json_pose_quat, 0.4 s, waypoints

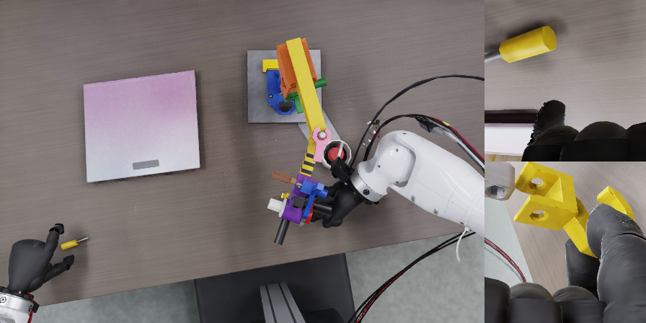R 328 -68 48, 36 61 -70, 88 -46 4, 7, tips 18 -133 189, 17 -155 186, -2 -123 118, 10 -123 107, 23 -120 99. L 317 466 38, 12 -57 -81, 98 19 1, 48, tips -33 111 200, -28 169 199, -27 122 117, -12 121 111, 6 120 104. Camera 347 50 1167, 8 -1 -100, -16 -99 0
{"right": {"position": [0.328, -0.068, 0.048], "rotation": [0.181, -0.785, -0.485, -0.340], "gripper": 0.007, "thumb": [0.018, -0.133, 0.189], "index": [0.017, -0.155, 0.186], "middle": [-0.002, -0.123, 0.118], "ring": [0.010, -0.123, 0.107], "little": [0.023, -0.120, 0.099]}, "left": {"position": [0.317, 0.466, 0.038], "rotation": [0.239, 0.608, 0.733, -0.193], "gripper": 0.048, "thumb": [-0.033, 0.111, 0.200], "index": [-0.028, 0.169, 0.199], "middle": [-0.027, 0.122, 0.117], "ring": [-0.012, 0.121, 0.111], "little": [0.006, 0.120, 0.104]}}

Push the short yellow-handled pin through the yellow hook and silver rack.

{"right": {"rotation": [0.178, -0.787, -0.480, -0.343], "gripper": 0.000, "thumb": [0.017, -0.132, 0.190], "little": [0.024, -0.120, 0.099]}, "left": {"position": [0.316, 0.464, 0.025], "rotation": [0.288, 0.597, 0.709, -0.242], "gripper": 0.028, "thumb": [-0.022, 0.122, 0.197], "index": [-0.021, 0.159, 0.195], "middle": [-0.027, 0.122, 0.116]}}
